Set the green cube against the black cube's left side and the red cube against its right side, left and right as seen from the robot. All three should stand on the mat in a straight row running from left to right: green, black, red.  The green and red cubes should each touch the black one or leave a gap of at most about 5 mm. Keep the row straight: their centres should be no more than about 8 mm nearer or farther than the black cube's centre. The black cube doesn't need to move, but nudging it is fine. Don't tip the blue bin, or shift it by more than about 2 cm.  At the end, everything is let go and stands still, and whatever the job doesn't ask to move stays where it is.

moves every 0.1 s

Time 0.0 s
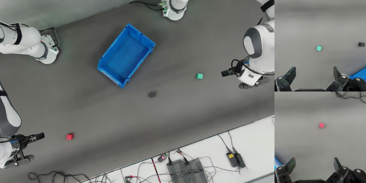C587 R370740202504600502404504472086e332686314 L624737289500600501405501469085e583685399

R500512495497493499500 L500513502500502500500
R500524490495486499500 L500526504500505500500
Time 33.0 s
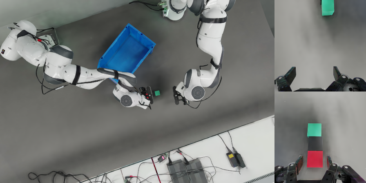C587 R523846259540591511525500403057e394745297 L583828262501600501481499598085e587705367

R487473498500501500529
R481454496500501500528
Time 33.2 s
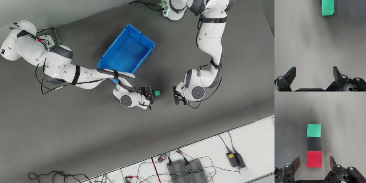C587 R523843258541591510525500403076e394743297 L583828262501600501481499598085e587705367

R475440497500500500516
R476451500
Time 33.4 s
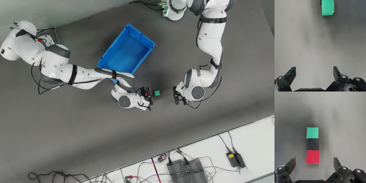C587 R522835256542590510525499403086e392738297 L583828262501600501481499598085e587705367

R477468504
R481487507
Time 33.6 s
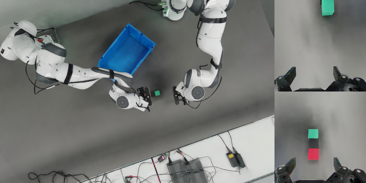C587 R520829256542590510525499403086e389733297 L583828262501600501481499598085e587705367

R486499507
R489503506
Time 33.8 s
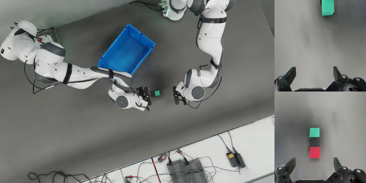C587 R518829257541591510525499403086e389731297 L583828262501600501481499598085e587705367

R491501504
R493499503
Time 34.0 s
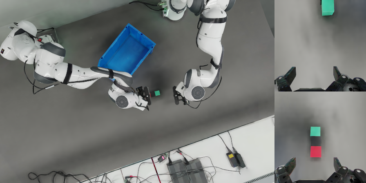C587 R518830257540591510526500403086e389731297 L583828262501600501481499598085e587705367

R494497502
R494497502
R494497502
R494497502
R494497502
R494497502
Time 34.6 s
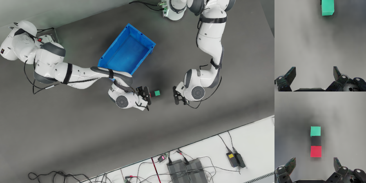C587 R518830257540591510526500403086e389731297 L583828262501600501481499598085e587705367

R495496501
R496496501
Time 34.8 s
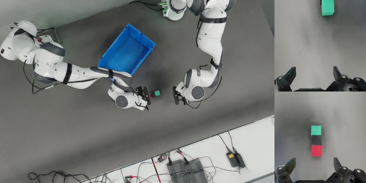C587 R517830257540591510526500403086e389731297 L583828262501600501481499598085e587705367

R498496500
R499497501
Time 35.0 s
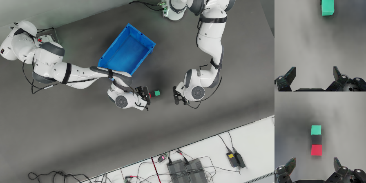C587 R516830257540591510526500403086e388730297 L583828262501600501481499598085e587705367

hold
hold
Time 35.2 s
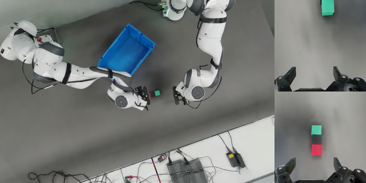C587 R516829257540591510526500403086e388730297 L583828262501600501481499598085e587705367

hold
hold
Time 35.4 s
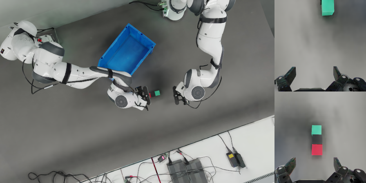C587 R516829257540591510526500403086e388730297 L583828262501600501481499598085e587705367

hold
hold
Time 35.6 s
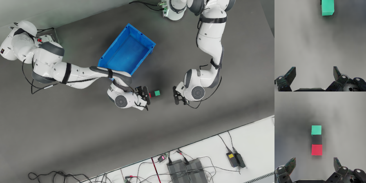C587 R516829257540591510526500403086e388729297 L583828262501600501481499598085e587705367

hold
hold
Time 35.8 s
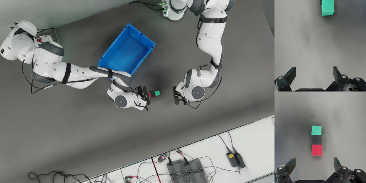C587 R516829257540591510525500403086e388729297 L583828262501600501481499598085e587705367

hold
hold
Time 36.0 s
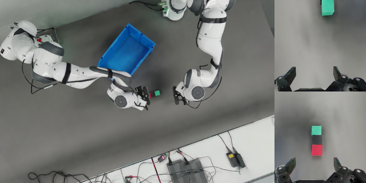C587 R516829258541591511525500403086e388729297 L583828262501600501481499598085e587705367

hold
hold
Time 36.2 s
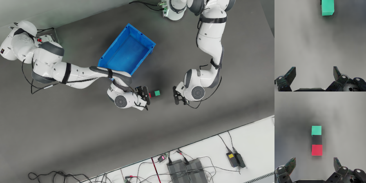C587 R516829258541591511525500403086e388729297 L583828262501600501481499598085e587705367

hold
hold
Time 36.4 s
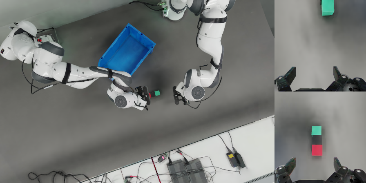C587 R516829258541591511525500403086e388729297 L583828262501600501481499598085e587705367

hold
hold
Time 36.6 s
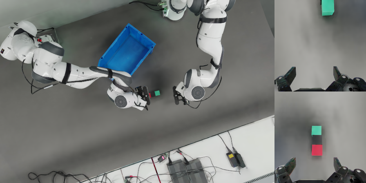C587 R516829258541591511525500403086e388729297 L583828262501600501481499598085e587705367

done
